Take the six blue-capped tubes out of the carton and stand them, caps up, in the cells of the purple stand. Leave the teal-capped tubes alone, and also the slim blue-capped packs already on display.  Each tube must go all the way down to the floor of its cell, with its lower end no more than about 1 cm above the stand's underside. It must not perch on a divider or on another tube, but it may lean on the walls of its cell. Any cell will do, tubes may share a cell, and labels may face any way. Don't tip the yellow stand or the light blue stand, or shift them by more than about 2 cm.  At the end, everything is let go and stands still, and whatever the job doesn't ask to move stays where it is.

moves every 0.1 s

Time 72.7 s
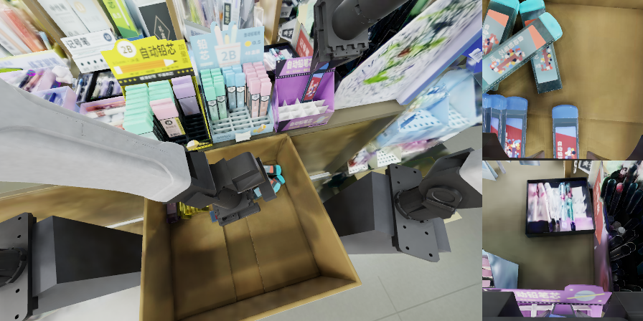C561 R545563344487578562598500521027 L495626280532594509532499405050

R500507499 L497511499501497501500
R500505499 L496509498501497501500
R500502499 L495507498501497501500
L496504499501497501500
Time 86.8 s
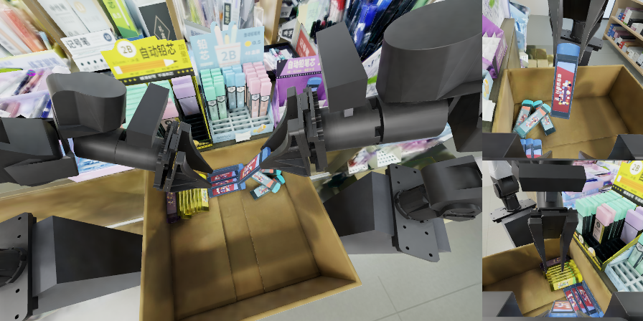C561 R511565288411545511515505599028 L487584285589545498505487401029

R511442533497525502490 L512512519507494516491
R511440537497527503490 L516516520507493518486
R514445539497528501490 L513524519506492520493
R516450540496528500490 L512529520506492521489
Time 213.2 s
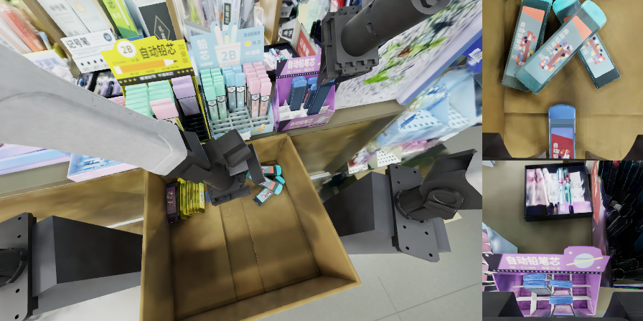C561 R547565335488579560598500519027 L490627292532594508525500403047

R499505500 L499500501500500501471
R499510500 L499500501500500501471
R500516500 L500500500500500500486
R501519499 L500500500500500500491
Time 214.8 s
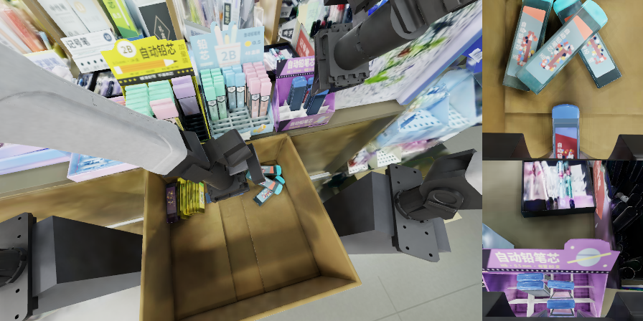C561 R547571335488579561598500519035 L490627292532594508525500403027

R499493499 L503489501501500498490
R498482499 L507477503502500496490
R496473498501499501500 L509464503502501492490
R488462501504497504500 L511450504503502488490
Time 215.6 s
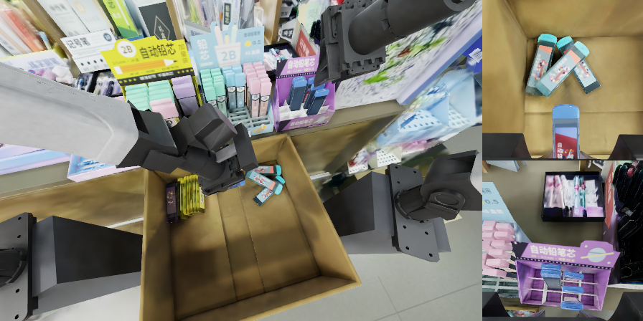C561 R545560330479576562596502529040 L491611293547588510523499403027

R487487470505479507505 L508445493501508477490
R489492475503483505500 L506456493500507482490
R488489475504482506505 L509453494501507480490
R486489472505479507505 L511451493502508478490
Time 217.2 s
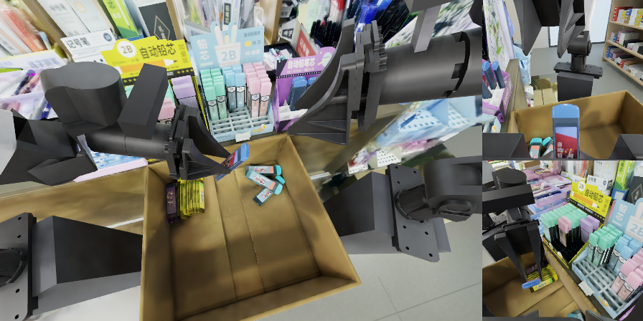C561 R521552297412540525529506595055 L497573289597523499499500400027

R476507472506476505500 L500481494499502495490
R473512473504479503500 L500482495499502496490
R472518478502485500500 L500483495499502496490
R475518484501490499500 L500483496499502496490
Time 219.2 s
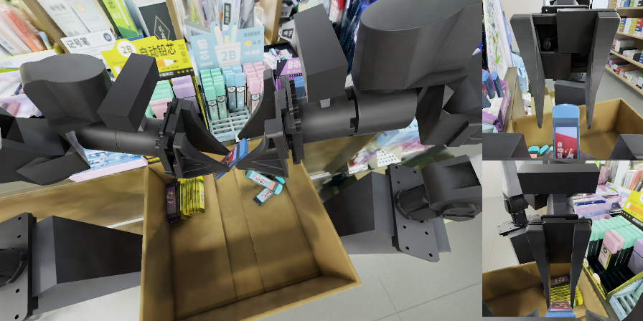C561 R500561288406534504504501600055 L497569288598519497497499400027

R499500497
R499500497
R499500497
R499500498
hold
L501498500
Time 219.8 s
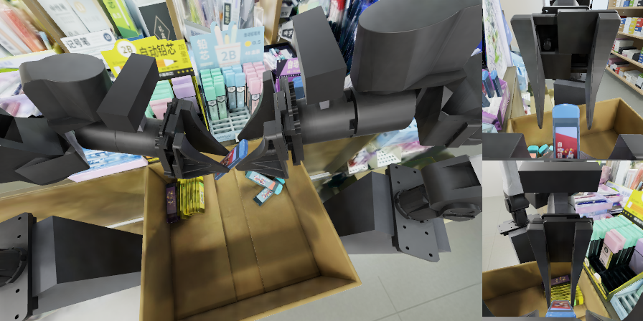C561 R500562288406534503504501600055 L497569288598519497497499400027

L501498500
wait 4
R498496500501500502500
R497494501501500503500
R498496501500500502464
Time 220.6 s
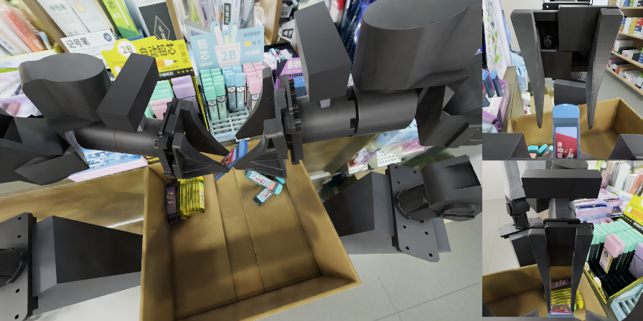C561 R499560287405532503503500600048 L497569288598520497497499400027

R500499501500500501464
R500500501500500500477
R500500502500501500491
R500500502500501500491
R500500502500501500491
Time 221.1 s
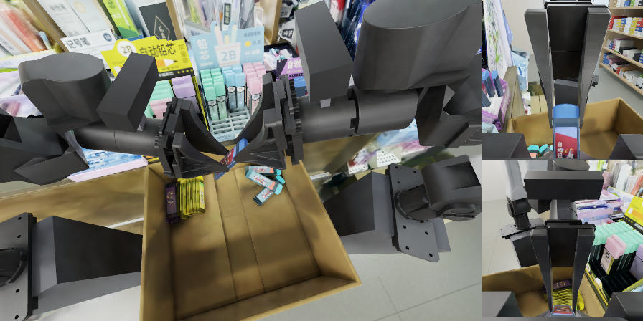C561 R499560287405532502503500600028 L497569288598520497498499400027

L501499500501500499517
L501499501501500499517
L501499501501500500513
hold
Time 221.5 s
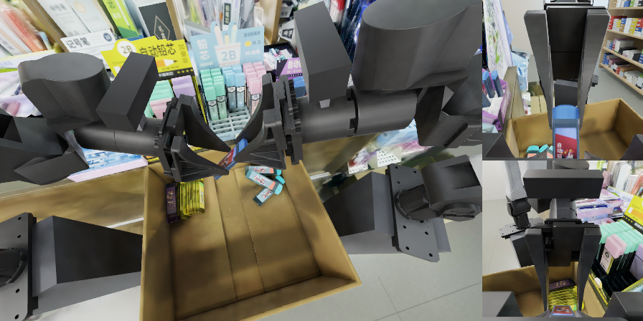C561 R499560287405532503503500600028 L497569288598519497498499400044

hold
L501499502
L501499501
R512490501499504498490 L489497502
R524481501498507495490 L477494502
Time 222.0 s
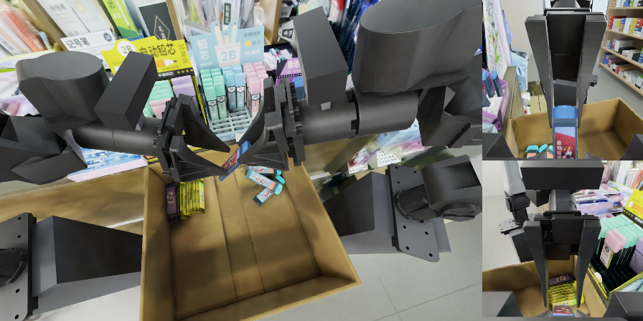C561 R503563287408538504504501600028 L496567288598519497497499400044

R521474502498507499490 L477496501
R513457508498512504490 L470498499500499504500
R514454514497517502490 L464501496498497508500
R510463512497514502490 L471500497500498506500
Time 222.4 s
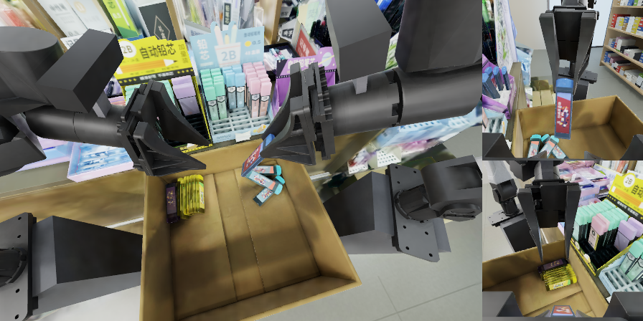C561 R510558288411545511513502599028 L488564288597522499500496400044

R507463515497515503490 L474490500503496506500
R510466517496517501490 L471492500501494512500
R511469517496517501490 L474486504503493511500
R510464520497518502490 L478471513508491508500
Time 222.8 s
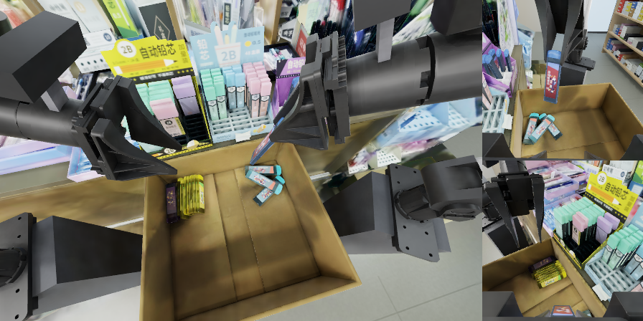C561 R514552292417550523529504596028 L477560285594535502505492400044

R513463521496519502490 L476467516508490510500
R511465520497518502490 L477474515507490510500
R513465524496521501490 L488483516508493505500
R516466527495523499490 L496494515507495502500
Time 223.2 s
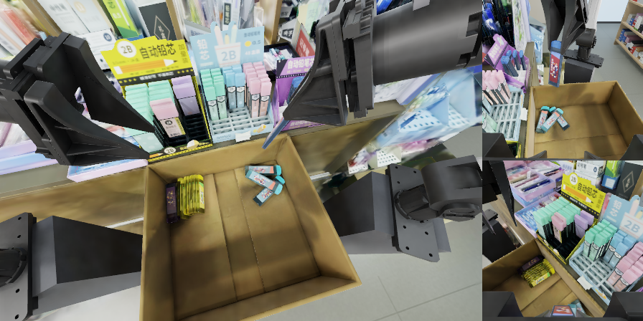C561 R519545297425556535545505589028 L471551286590542509512496401044

R517468531495526498490 L498504511504496503500
R517468532495527499490 L498506509503497503500
R517472532495527498490 L498505508503498502500
R517474533495527498490 L499505507502498502500
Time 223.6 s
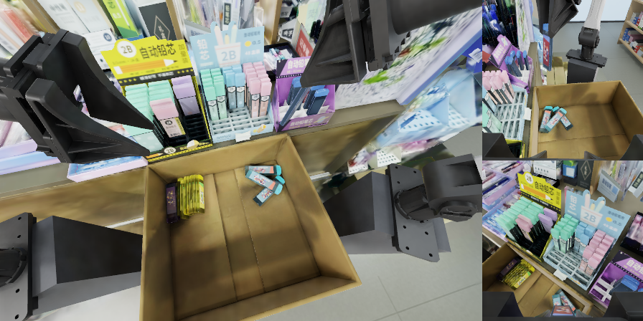C561 R525539306441564549567505575028 L470551287590542511513497401044

R516477533496527498490 L499505507502498502500
R516479533496527498490 L499505507502498502500
R515482534496527498490 L499505507502498502500
R515484535496527498490 L499505507502498502500
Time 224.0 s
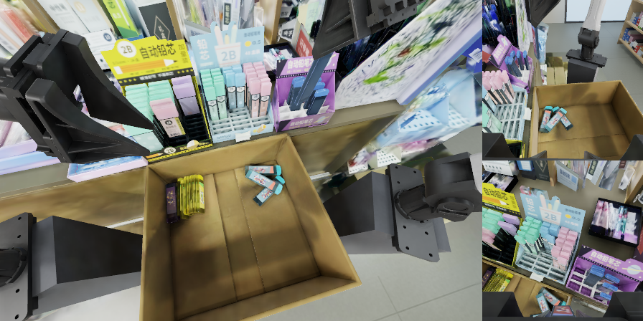C561 R531536316461572558584501554028 L470551287590542511513498401044

R515486534496527498490 L499505507502498502500
R515488533496526498490 L499505506
R513492530497524498490 L499504505
R511495527498522499490 L500504503
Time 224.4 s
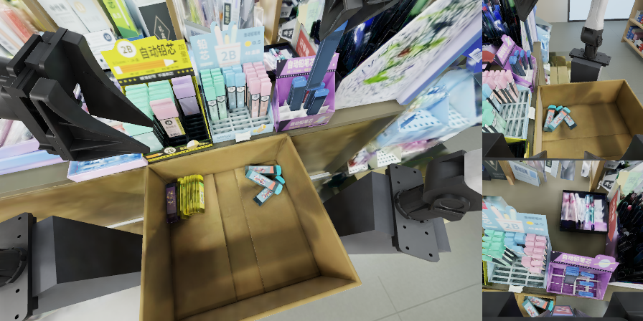C561 R536536326482578561595496532028 L470551288589543513515500401044

R507496519500516500490 L501504501
R504499513501510502490 L501504501
R503501508502506503490 L501504500
R503503507501504502490 L501504500
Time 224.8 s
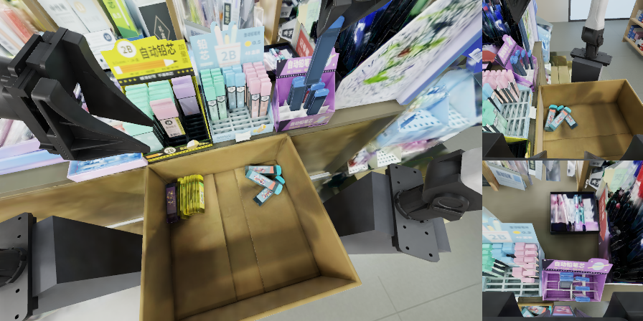C561 R536537330487577562597497524028 L470551289589543514515500401044

R506507504500504501490 L501503500
R507506503500503500490 L501503500
R506506502 L501503500
R506506502 L501503500
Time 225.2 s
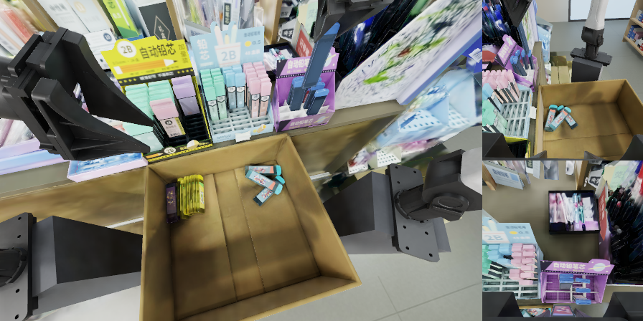C561 R536539331488578562597496523028 L470551289589543514515500401044

R506505502 L501503500
R507503501 L501503500
R507500501
R507499500
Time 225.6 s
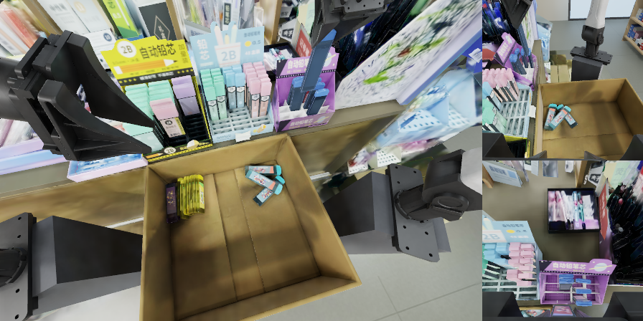C561 R536542331489578562597496522028 L470552289589544513515499401044

R507497500
R506496500
R506496500
R506496500
R506496500
R506496500
R506496500
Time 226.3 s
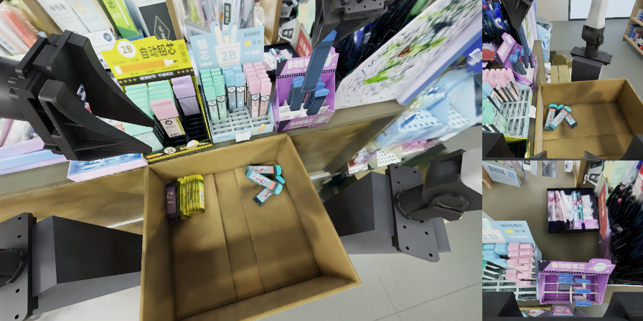C561 R536542331489578562598496522028 L470552289589543513515500401044

R506496500
R504498500
hold
hold
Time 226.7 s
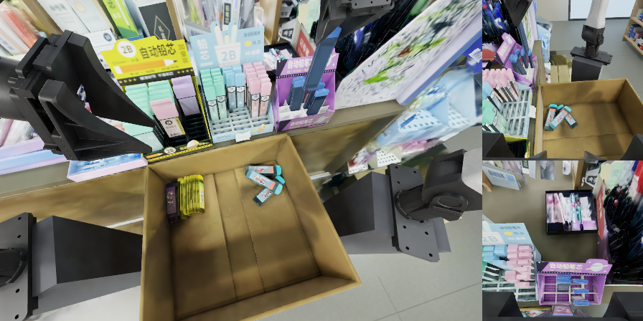C561 R537541331489577563598497521027 L470552289589543513515500401044

hold
R501513503
R502525506
R503522504
R503522501498499498490
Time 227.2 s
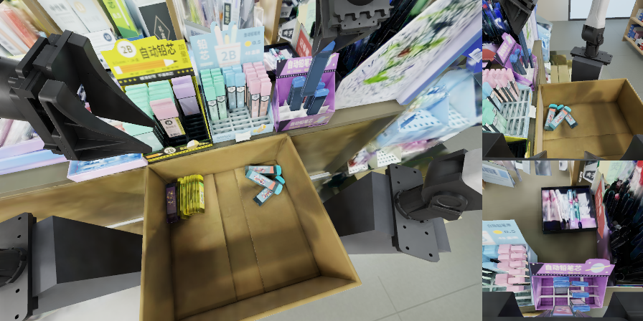C561 R538547333490577563598497519027 L470552289589543513515500401044

R499518501
R500517500
R500516499
R499513499
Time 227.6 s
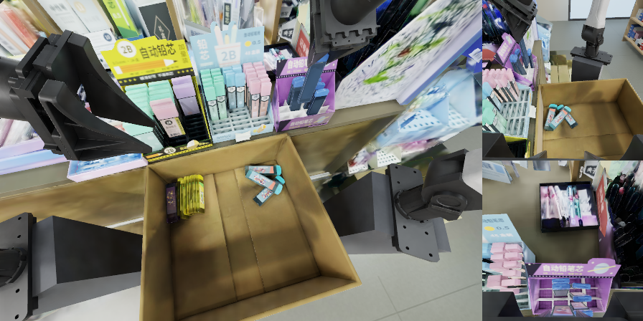C561 R538553334490577563598497519027 L470552289589543513515500401044

R499512498
R500510498
R499508498
R499507499
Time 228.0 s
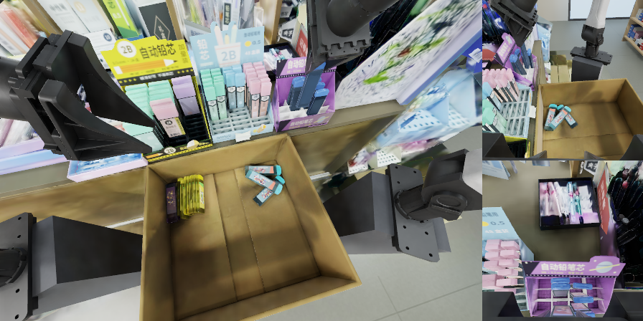C561 R538556334490577563598497519027 L470552289589543513515500401044

R499506498
R499506498
R499506498
R498504498
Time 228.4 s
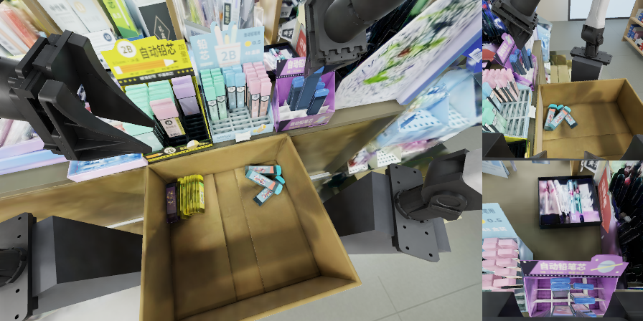C561 R538558334490577563598497519027 L470552289589543513515500401044

R499503498
R498501498
R498500498
R498500498
R498500498
R498500498
R498500498
R498500498
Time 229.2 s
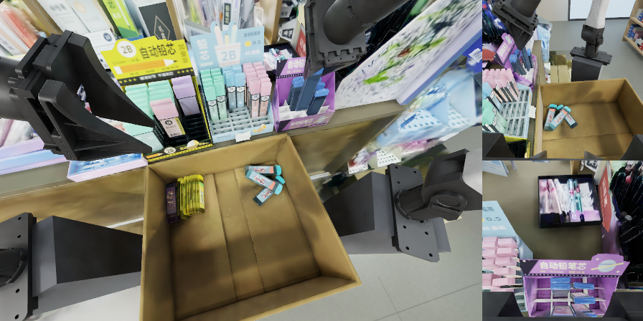C561 R538559334490577563598497519027 L470552289589543513515500401044

R499500499
hold
hold
hold
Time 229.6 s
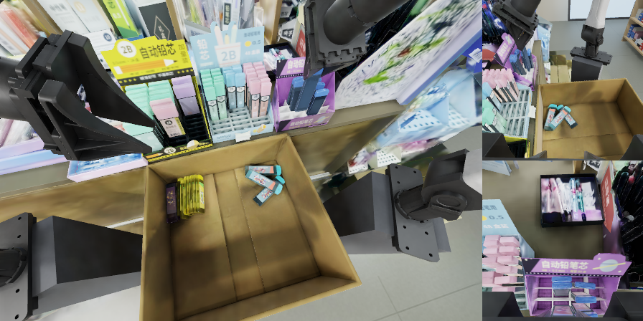C561 R538559333489577562598497521027 L470552289589543513515500401044

hold
R500504500
R500507499
R500510498
R500510498
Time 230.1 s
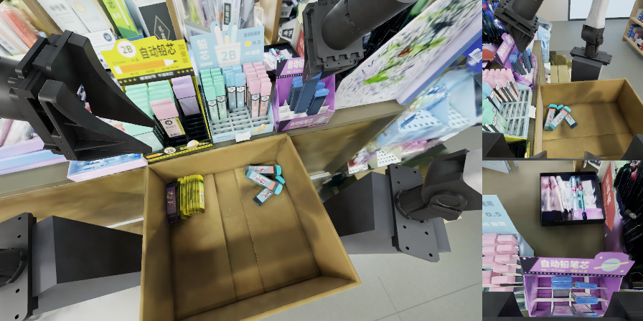C561 R538561333489577562598497521027 L470552289589543513515500401044

R500507499
R500507498
R499507498
R499507498
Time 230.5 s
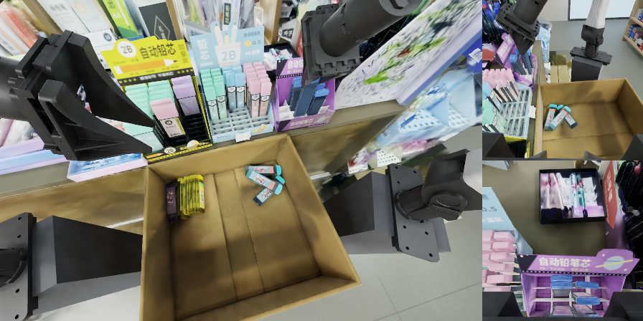C561 R538564333489577562598497521027 L470552289589543513515500401044

R499504499
R499502499
hold
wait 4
R499506499
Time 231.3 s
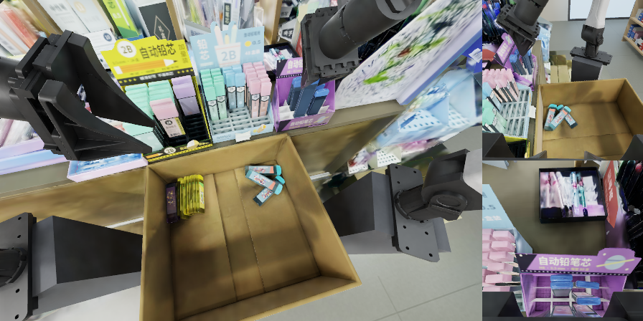C561 R538564333489577562598497521027 L470552289589543513515500401044

R499512499
R500516499
R500517499
R500514499
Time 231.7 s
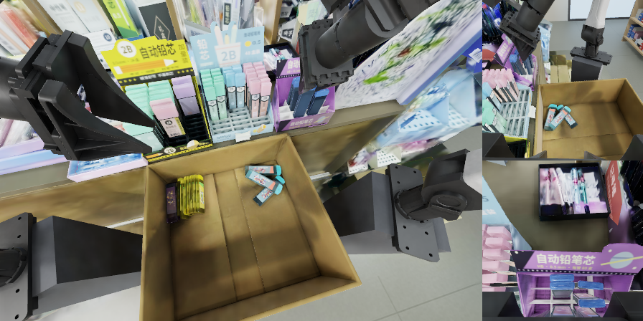C561 R538568333488577563598498521027 L470552289589543513515500401044

R500512499
R500509500
R499506500
R499504500499501499514
